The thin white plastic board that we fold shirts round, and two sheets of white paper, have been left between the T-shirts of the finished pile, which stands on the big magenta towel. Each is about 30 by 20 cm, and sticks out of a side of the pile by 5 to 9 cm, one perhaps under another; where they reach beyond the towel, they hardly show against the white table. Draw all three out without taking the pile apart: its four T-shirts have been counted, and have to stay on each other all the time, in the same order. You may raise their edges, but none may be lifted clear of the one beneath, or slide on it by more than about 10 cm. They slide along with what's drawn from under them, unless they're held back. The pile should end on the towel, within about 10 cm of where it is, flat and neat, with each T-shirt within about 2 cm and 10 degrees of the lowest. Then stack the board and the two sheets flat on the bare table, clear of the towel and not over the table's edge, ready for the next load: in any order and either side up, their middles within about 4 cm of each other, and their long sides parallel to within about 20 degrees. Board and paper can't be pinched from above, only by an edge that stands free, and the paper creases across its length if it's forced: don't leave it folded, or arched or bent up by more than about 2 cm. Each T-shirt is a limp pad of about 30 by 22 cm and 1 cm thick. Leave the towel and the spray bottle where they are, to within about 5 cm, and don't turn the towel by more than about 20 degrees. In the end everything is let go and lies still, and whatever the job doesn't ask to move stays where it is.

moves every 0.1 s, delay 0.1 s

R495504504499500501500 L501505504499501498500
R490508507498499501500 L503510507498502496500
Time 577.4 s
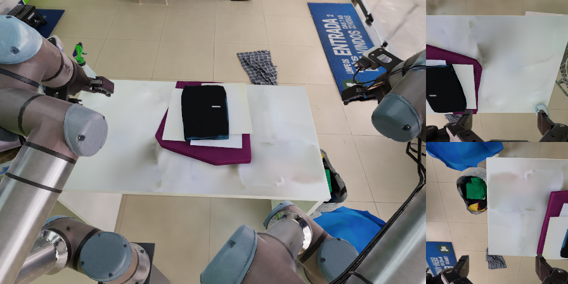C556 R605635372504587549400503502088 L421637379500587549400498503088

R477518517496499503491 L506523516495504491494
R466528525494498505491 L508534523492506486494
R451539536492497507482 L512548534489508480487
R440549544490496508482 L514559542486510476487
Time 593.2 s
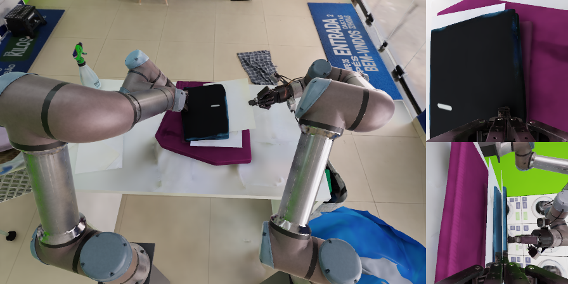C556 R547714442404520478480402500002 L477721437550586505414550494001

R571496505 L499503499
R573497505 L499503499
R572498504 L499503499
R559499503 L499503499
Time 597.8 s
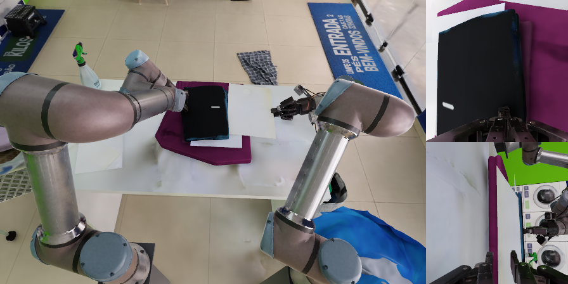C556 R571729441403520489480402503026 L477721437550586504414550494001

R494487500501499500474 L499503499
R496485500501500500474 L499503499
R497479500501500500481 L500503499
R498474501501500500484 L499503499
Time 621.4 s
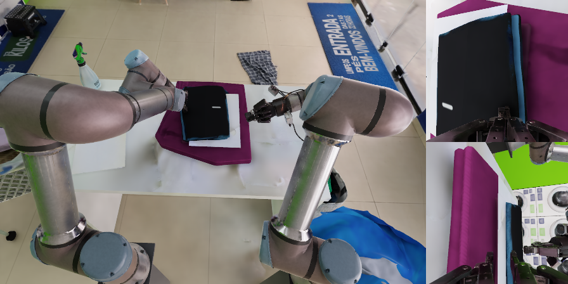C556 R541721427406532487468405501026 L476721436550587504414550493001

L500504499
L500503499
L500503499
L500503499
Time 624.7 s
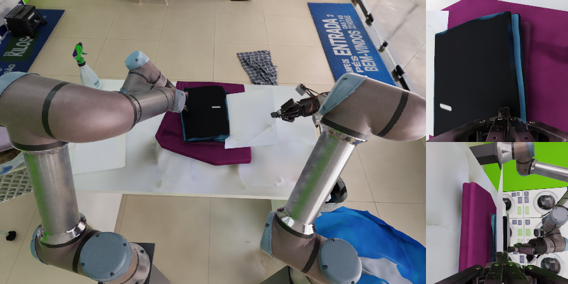C556 R569712422403522487478403501002 L477722436550587504414550493001

R521499497
R511500498
R506500499
R502500500
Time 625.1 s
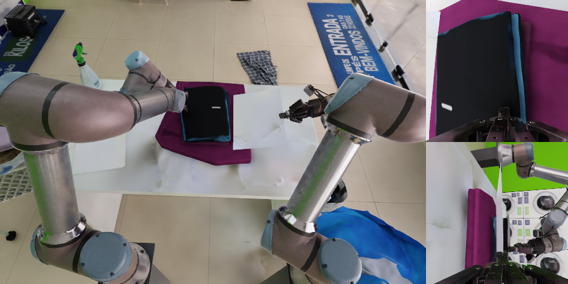C556 R575711421403522487478403501002 L477722436550587504414550493001

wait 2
R498500500
R498500500
R498500500
R498500500
hold
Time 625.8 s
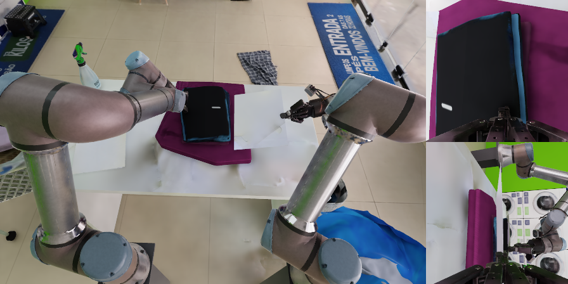C556 R575712421403522487478403500002 L477722436550587504414550493001

hold
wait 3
L498497499
L496494500
L484492501
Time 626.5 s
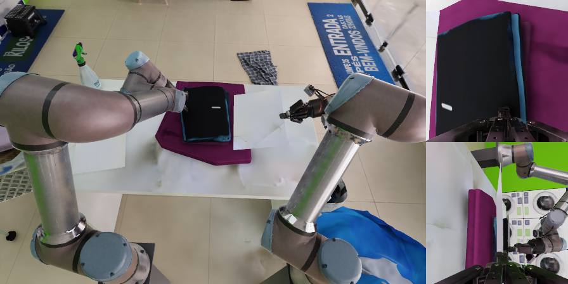C556 R575712421403522487478403501002 L477722436550587504414550493001

L472490502
L461495504
L454501505
L459512505
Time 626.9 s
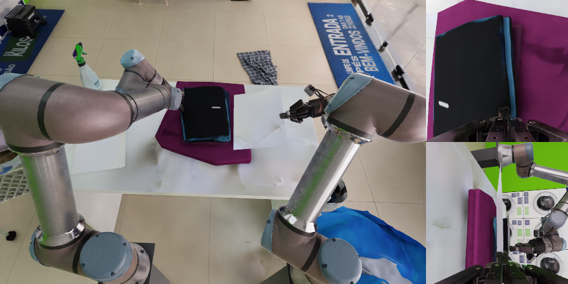C556 R575712421403522487478403501002 L470721437549587504413550493001

L467522504
L483522503
L496519502
L507513501
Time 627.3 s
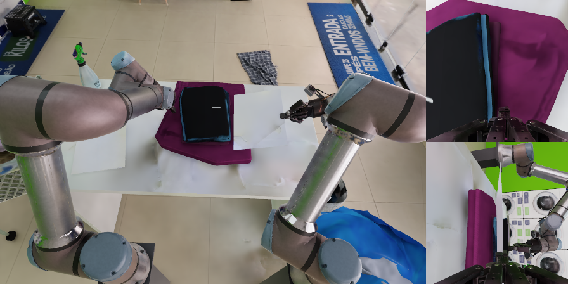C556 R575712421403522487478403501002 L463725438549587504413550493001

L514508500
L516504500
L516502500
L511501500
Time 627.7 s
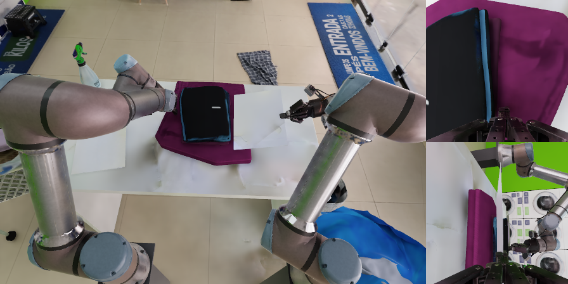C556 R575711421403522487478403501002 L466727438550587504414550493001

L507500500
L504500500
hold
hold
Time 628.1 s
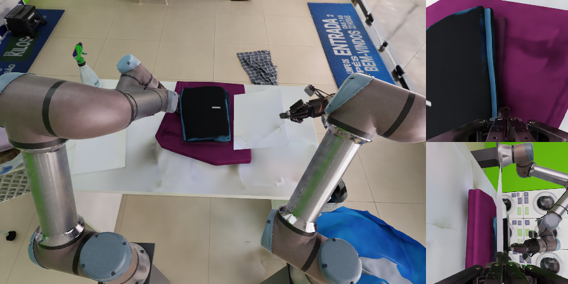C556 R575711421403522487478403501002 L468727438550587504414550493001

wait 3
R500498500 L502500500
R499496500 L504500500
R498490500 L507500500
R497485500 L510500500
R496477500 L509500500
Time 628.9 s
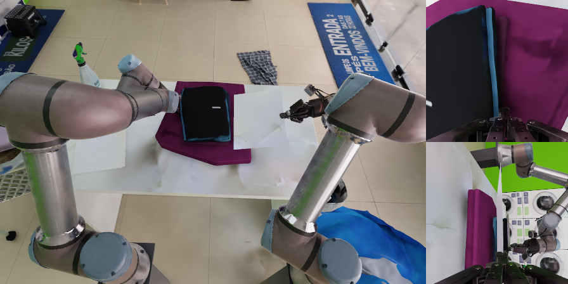C556 R575710421403522487478402501002 L469727438549587504413550493001

R495472500 L507500500
R494469500 L502498500
R493467500500499499498 L498496500
R483469499 L492486499
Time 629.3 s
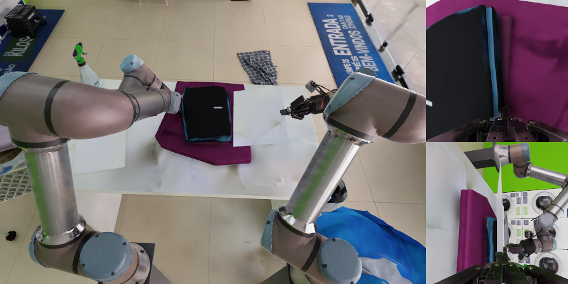C556 R574704421403522487478403501002 L471727438549587504413550493001

R473471498 L486476498
R453476497500499498498 L478458492502500502514
R436481496500498497498 L472444485504500504500
R417487495500498496498 L465431472507500508516
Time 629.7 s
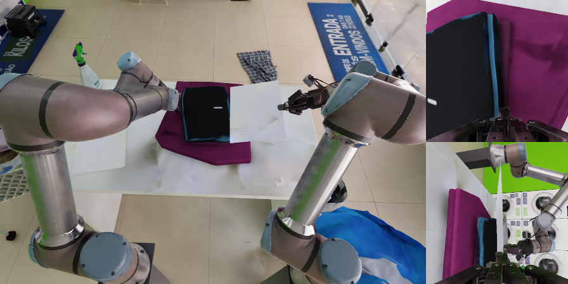C556 R566697421404523486476403500002 L467721437549587505413549493001

R404491494500498496498 L460423460509500511516
R395494494500498496498 L455417449512500513517
R389495493500497496498 L452414441514499515514
R387496492500497496498 L450412436515499516525
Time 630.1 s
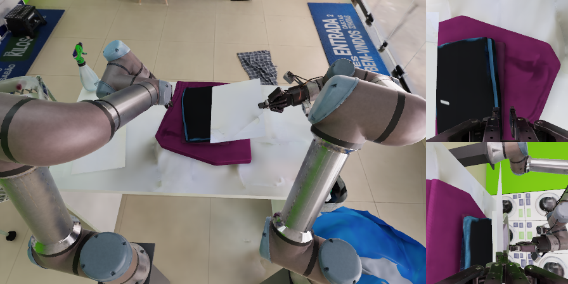C556 R543695420405527484473404500002 L458702427541591512409541497016

R385496492500497496498 L450412433515499517524
R385496492500497496498 L449411432515499518526
R384496492500498496498 L449411431515499518524
R384496491500498496498 L448411431516499518526
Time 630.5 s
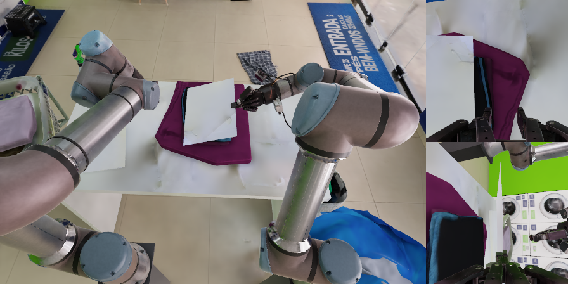C556 R516695419406530482469405499002 L446681412527593524404528501041

R384495491501498496498 L448412430516499518524
R385496491501497496498 L448412430516499518527
R385497491501497496498 L449412430516499518524
R386502491500497496498 L452418435514499516526
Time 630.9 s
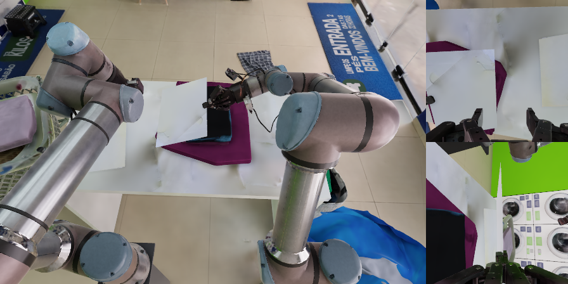C556 R488694418408534480466406498002 L434659396513592537401513503065

R387507491500497495498 L456423440513500515524
R388511492500497495498 L464437452511500512514
R389516491500497494498 L471450461509500510512
R390520491500496494498 L481467474506500506500
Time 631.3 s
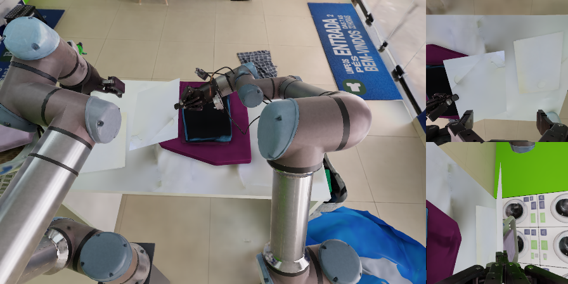C556 R462696417410538478462408497002 L424642383503588547400501503088

R390523492500496494498 L488480484503500504500
R390524492500496494498 L493489491
R391525492500496494498 L496494495
R392526492500497494498 L498497497
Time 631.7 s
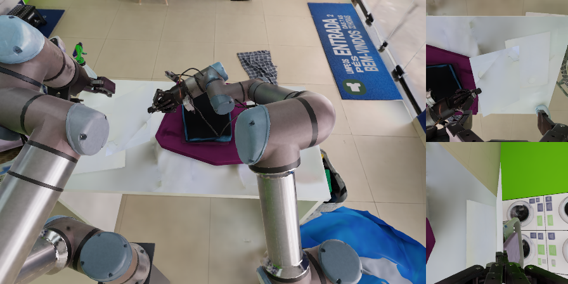C556 R436701416413543475457410496002 L421638379500587549400498503088

R393527492500497494498 L498498498
R404532493500497494498 L499498499
R414536493501497495498
R437542494501498495498
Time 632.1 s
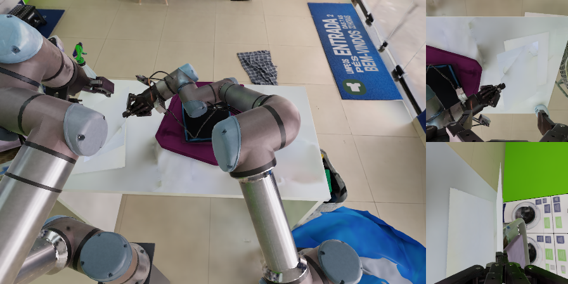C556 R411707415416547473453412494002 L421637379500587549400498503088

R456548496501498494498
R477551497501499493514
R492553499501499491512
R502553500501500488519
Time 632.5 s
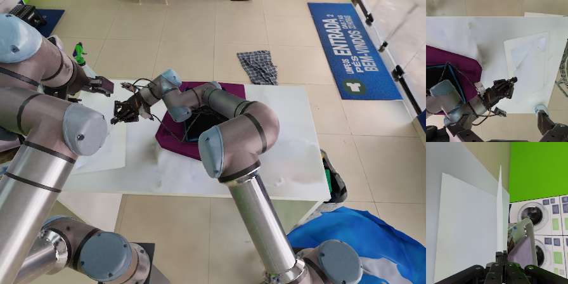C556 R401718415419551472448415493002 L421637378500587549400498503088

R508553500502500485519
R509549500502500484516
R509544501502500484512
R508536500502500486508
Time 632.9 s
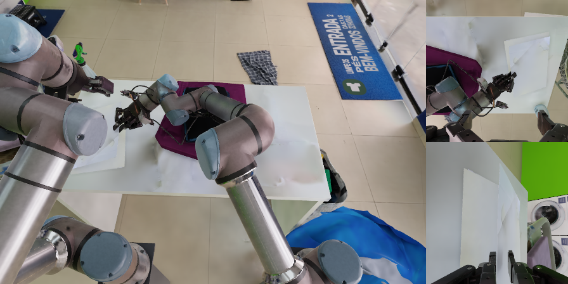C556 R403730415426561473439422492021 L421637379500587549400498503088

R506529500501500489506
R504519499501500492500
R502513499500500495500
R501508499
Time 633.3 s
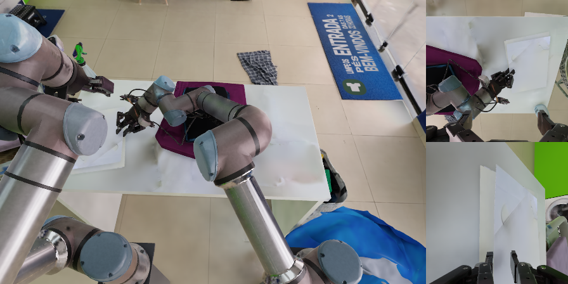C556 R405736415431568474432427491026 L421637379500587549400498503088

R500505499
R500503499
R499502499
R499502499
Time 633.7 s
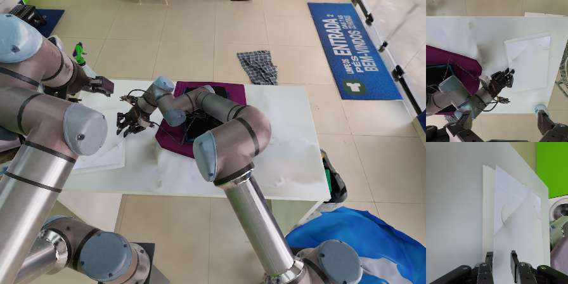C556 R405737415432568474431428491026 L421637379500587549400498503088

hold
hold
hold
hold
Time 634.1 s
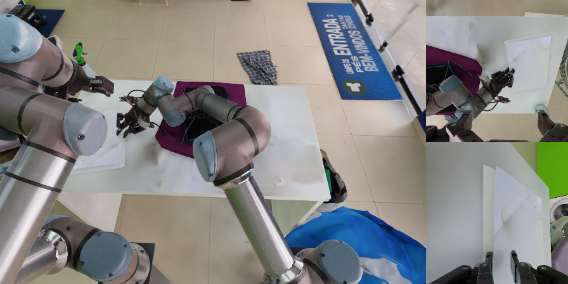C556 R405737415432569474431428491026 L421637379500587549400498503088

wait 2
R503499500
R506499501
R511497502
R516494503
R520483504
R521475504
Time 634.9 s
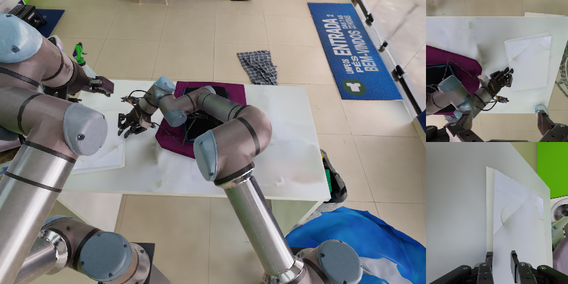C556 R407737415432569474431428491026 L421637379500587549400498503088

R520461503501500501513
R518449503501500501513
R516438503501500501538
R515431502500500500538
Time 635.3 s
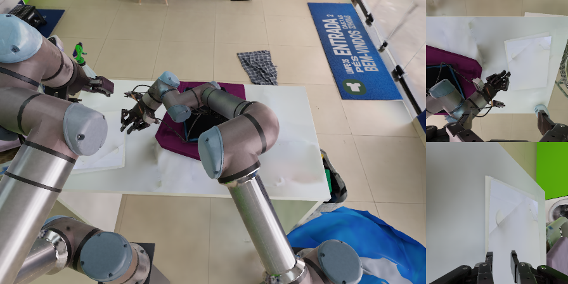C556 R412728416432568474431428491035 L421637379500587549400498503088

R513433502500500500540
R512437502500500500540
R510448502500500500538
R508458502500500500525
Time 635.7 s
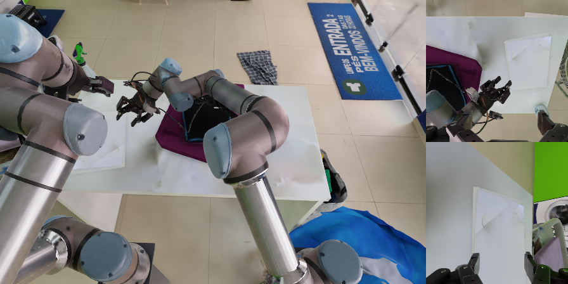C556 R414713416432568474431428491071 L421637379500587549400498503088

R506471502500500500517
R504481502501500500510
R502488502
R502493501
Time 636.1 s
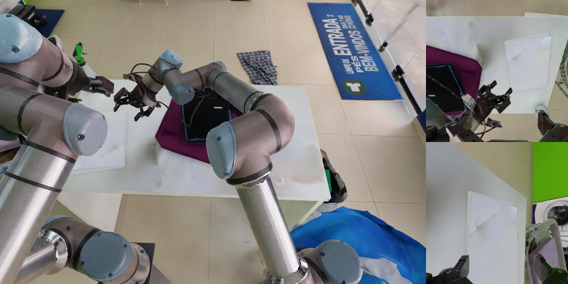C556 R416707416432568473431428491088 L421637379500587549400498503088

R501495501
R501496501
R501497501
R501498501
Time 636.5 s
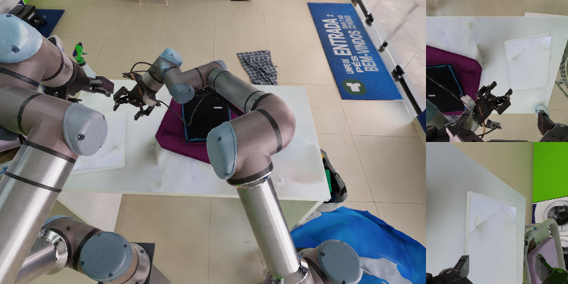C556 R416706416432569474431428491088 L421637379500587549400498503088

hold
hold
hold
hold
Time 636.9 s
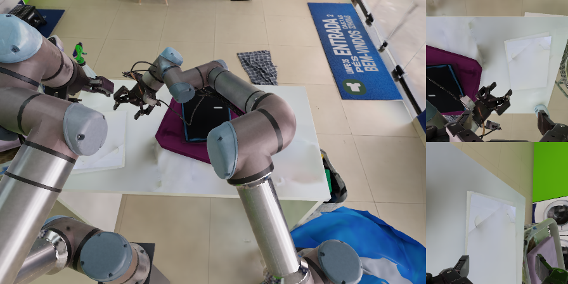C556 R416706416432569474431428491088 L421637379500587549400498503088

hold
hold
hold
hold
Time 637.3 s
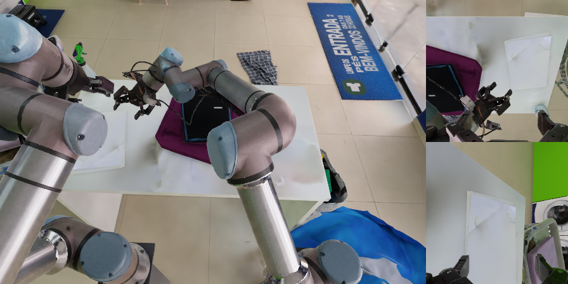C556 R416706416432569474431428491088 L421637379500587549400498503088

hold
hold
hold
hold
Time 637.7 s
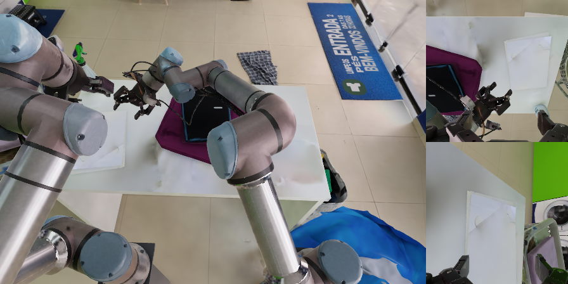C556 R416706416432569474431428491088 L421637379500587549400498503088

hold
hold
hold
hold
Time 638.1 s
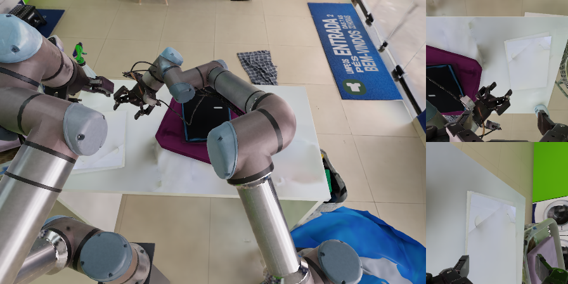C556 R416706416432569474431428491088 L421637379500587549400498503088

done
